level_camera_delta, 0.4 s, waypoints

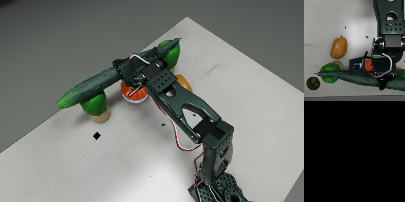R -71 398 280, -45 75 48, 45 66 -60, 34. Camera 553, 2 89 45, 100 -2 0

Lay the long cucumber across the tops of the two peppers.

R500500500500500500515
